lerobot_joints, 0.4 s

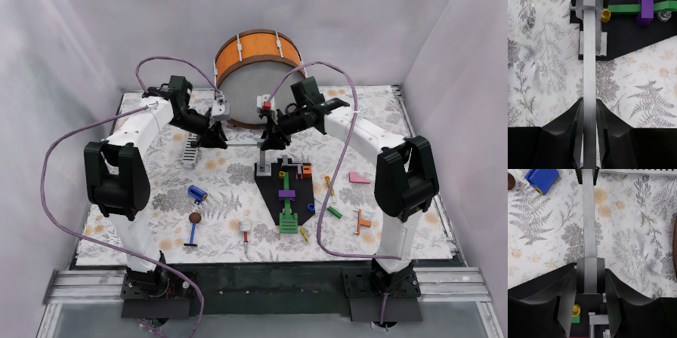R joints 26 113 91 -29 -50 -43, 381 9 159, 2 86 -51, 100 -3 0, 28. L joints -10 111 95 -60 54 72, 379 124 158, 0 -82 -57, -100 -1 3, 12. Camera -126 23 853, 51 2 -86, 0 -100 -2
{"right_j1.pos": 26.1, "right_j2.pos": 112.8, "right_j3.pos": 90.6, "right_j4.pos": -28.7, "right_j5.pos": -50.2, "right_j6.pos": -42.7, "right_grip.pos": 32, "left_j1.pos": -9.7, "left_j2.pos": 111.5, "left_j3.pos": 94.7, "left_j4.pos": -60.4, "left_j5.pos": 54.1, "left_j6.pos": 71.6, "left_grip.pos": 14}

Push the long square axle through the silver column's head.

{"right_j1.pos": 26.4, "right_j2.pos": 112.8, "right_j3.pos": 90.6, "right_j4.pos": -28.8, "right_j5.pos": -50.3, "right_j6.pos": -43.2, "right_grip.pos": 0, "left_j1.pos": -8.8, "left_j2.pos": 112.8, "left_j3.pos": 95.6, "left_j4.pos": -62.6, "left_j5.pos": 55.9, "left_j6.pos": 76.5, "left_grip.pos": 0}
